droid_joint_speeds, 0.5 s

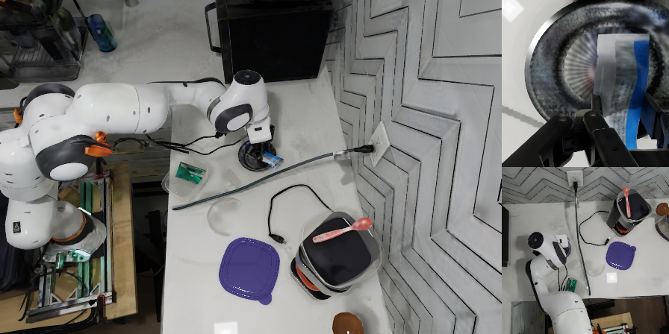R joints 0 23 13 -100 -18 127 68, 671 94 34, 10 -14 -99, 73 68 -2, 37. Camera 528 -435 1006, 8 45 -89, 98 -21 -1

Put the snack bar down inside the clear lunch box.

[-0.21, -0.69, 0.09, -0.57, 0.48, 0.07, -1.36, 1.00]
